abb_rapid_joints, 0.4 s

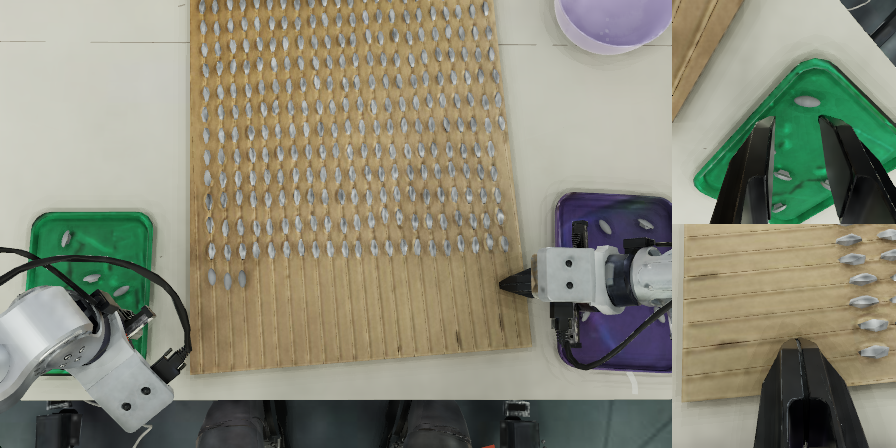R joints -26 -61 27 20 21 -15 74, 244 -180 17, 3 72 -69, 100 -1 3, 0. L joints -43 97 -55 -35 12 -4 -65, 180 214 41, -1 0 -100, -66 75 0, 24. Camera 146 12 721, 22 -1 -98, 2 -100 1
T_ROB_R: MoveAbsJ [-26.3,-61.2,27.4,20.1,21.5,-14.7,73.8], vmax, fine, tool0;
T_ROB_R: g_MoveTo 0.0;
T_ROB_L: MoveAbsJ [-42.8,96.8,-55.4,-35.0,11.9,-4.3,-65.0], vmax, fine, tool0;
T_ROB_L: g_MoveTo 24.3;

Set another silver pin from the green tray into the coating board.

T_ROB_R: MoveAbsJ [-25.8,-61.0,28.3,20.2,20.8,-13.5,73.6], vmax, fine, tool0;
T_ROB_L: MoveAbsJ [-39.6,99.0,-57.1,-38.8,21.3,-4.6,-60.3], vmax, fine, tool0;
T_ROB_L: g_MoveTo 23.8;
